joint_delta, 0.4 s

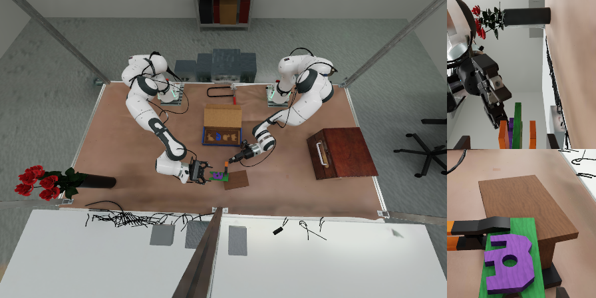R joints 2 66 36 -61 33 139 -95, 743 -60 156, 8 84 -54, 100 -9 0, 88. L joints 7 56 -34 -101 -123 126 -94, 646 67 139, 42 -91 3, 2 -2 -100, 64. Camera 854 35 1063, -31 -2 -95, -2 100 -1

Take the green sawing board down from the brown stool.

R513521491541487486513499 L473517507547528528460501
